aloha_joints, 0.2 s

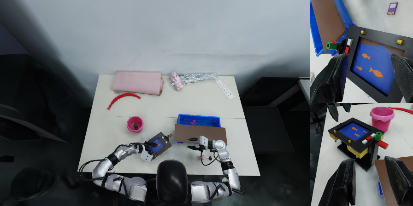R joints -22 -70 11 -1 51 5 72, 251 -134 197, 14 93 -34, 99 -15 0, 37. L joints -42 88 -49 -25 -11 -23 -33, 218 74 166, 16 -75 -64, -65 41 -64, 53. Camera 15 51 1146, 47 3 -88, 4 -100 -1
[-0.742, 1.542, -0.859, -0.433, -0.187, -0.394, -0.572, 0.67, -0.380, -1.227, 0.190, -0.019, 0.896, 0.089, 1.260, 0.47]

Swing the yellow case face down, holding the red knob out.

[-0.678, 1.579, -0.877, -0.368, -0.361, -0.452, -0.563, 0.67, -0.380, -1.229, 0.192, -0.019, 0.897, 0.087, 1.260, 0.48]
